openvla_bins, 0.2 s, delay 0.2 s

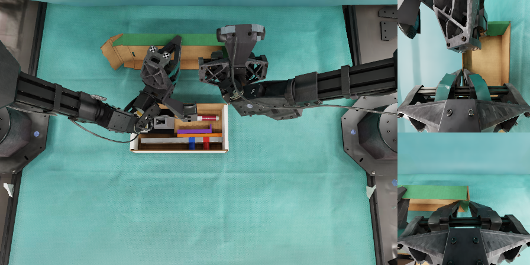R 69 -197 670, -7 -66 75, 100 -5 5, 25. L -47 -199 610, 47 -86 20, -1 22 98, 2. Camera 684, 2 -20 -98

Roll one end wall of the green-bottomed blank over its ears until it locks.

129 129 130 128 129 133 0 128 128 128 128 128 128 0
